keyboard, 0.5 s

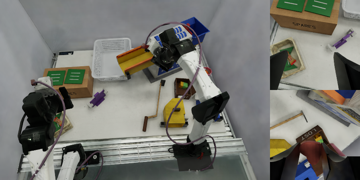R 153 669 549, -20 85 48, 52 -32 79, 37. L -349 628 329, -20 42 88, 98 1 22, 82. Camera 932, -1 86 51, 100 1 0

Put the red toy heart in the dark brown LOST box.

R> d47 f46 s4 k8 q5 l1 x6
